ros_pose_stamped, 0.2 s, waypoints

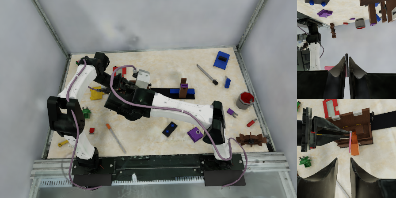R 239 95 271, 87 2 -49, -15 -94 -30, 21. L 306 103 211, -5 -70 -71, 97 -20 13, 4. Camera -194 7 963, 51 2 -86, -2 -100 -4
right_pose: {position: {x: 0.2395, y: 0.0951, z: 0.2713}, orientation: {x: -0.852, y: 0.143, z: -0.495, w: 0.095}}
right_gripper: {position: 0.0212}
left_pose: {position: {x: 0.3060, y: 0.1033, z: 0.2110}, orientation: {x: 0.734, y: 0.565, z: -0.250, w: 0.284}}
left_gripper: {position: 0.0043}

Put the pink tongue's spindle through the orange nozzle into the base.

right_pose: {position: {x: 0.2417, y: 0.0889, z: 0.2767}, orientation: {x: -0.845, y: 0.147, z: -0.507, w: 0.088}}
right_gripper: {position: 0.0207}
left_pose: {position: {x: 0.3166, y: 0.1031, z: 0.2317}, orientation: {x: 0.742, y: 0.543, z: -0.208, w: 0.333}}
left_gripper: {position: 0.0000}
